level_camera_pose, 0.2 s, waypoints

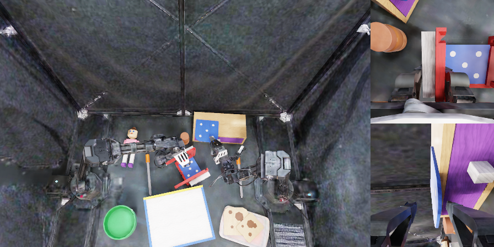R 130 1152 459, -36 9 93, 1 100 -9, 40. L -14 1205 397, 13 99 9, 49 1 -87, 29. Camera 1260, 0 90 43, 100 0 0
R533788365464509593501600491040 L496801349513599509549501413029

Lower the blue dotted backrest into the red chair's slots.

R531788367464509593500600491042 L496801349513599509549501413000
